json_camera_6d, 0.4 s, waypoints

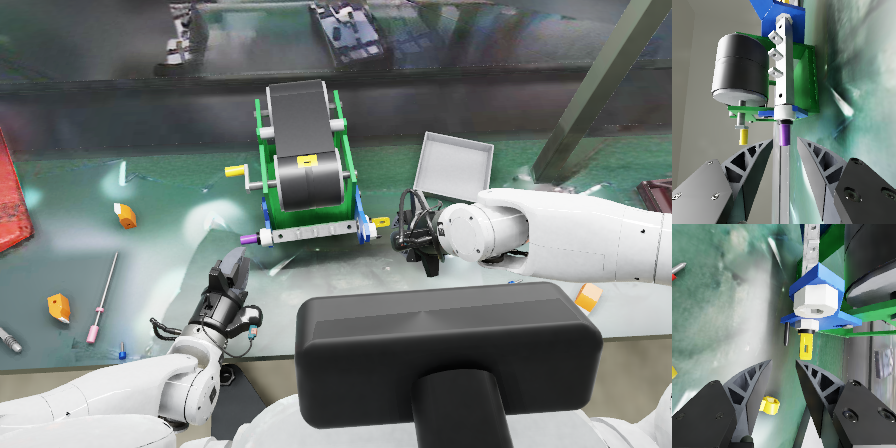R 126 21 884, -39 6 92, -21 -98 -2, 30. L -172 62 864, 24 -73 64, 3 67 74, 40. Camera 872, 0 -50 -87
{"right": {"position": [0.126, 0.021, 0.884], "rotation": [-0.899, 0.198, -0.391, -0.207, -0.978, -0.018], "gripper": 0.030}, "left": {"position": [-0.172, 0.062, 0.864], "rotation": [0.970, 0.158, -0.184, 0.032, 0.667, 0.744], "gripper": 0.040}}

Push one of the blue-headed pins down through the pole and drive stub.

{"right": {"position": [0.290, 0.075, 0.899], "rotation": [-0.900, 0.408, -0.154, -0.436, -0.843, 0.314], "gripper": 0.031}, "left": {"position": [-0.172, 0.061, 0.864], "rotation": [0.970, 0.158, -0.183, 0.032, 0.667, 0.744], "gripper": 0.040}}
